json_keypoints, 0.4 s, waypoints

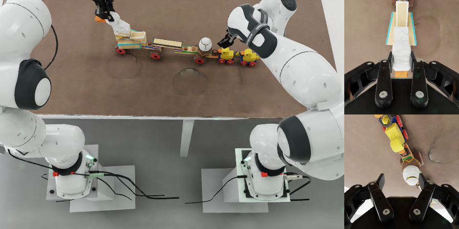R 447 -223 157, 25 39 -89, -84 54 0, 72. L 507 224 214, -4 -21 -98, -99 15 1, 32. Camera -275 -21 1153, 36 0 -93, 1 -100 0
{"right": {"points": [417.3, -269.5, 263.4, 486.3, -247.3, 157.2, 408.5, -197.9, 157.0]}, "left": {"points": [512.3, 249.1, 331.2, 481.6, 227.5, 214.2, 533.2, 219.8, 213.8]}}

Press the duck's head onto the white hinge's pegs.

{"right": {"points": [425.6, -223.9, 264.4, 487.1, -193.7, 158.5, 419.0, -156.0, 158.3]}, "left": {"points": [512.2, 248.8, 331.2, 494.7, 225.2, 214.1, 520.0, 221.4, 213.9]}}
